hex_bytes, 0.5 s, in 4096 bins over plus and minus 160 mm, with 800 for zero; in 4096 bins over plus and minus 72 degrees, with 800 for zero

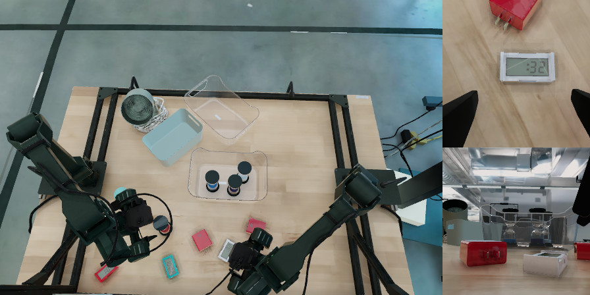R 64 953 78, -45 86 24, 46 0 89, 78. L -196 874 163, 50 85 18, -33 -1 94, 72. Camera 1014, 1 91 42, 100 -1 0

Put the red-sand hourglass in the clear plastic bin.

8008008008008008000027EB8019CE80080080018F
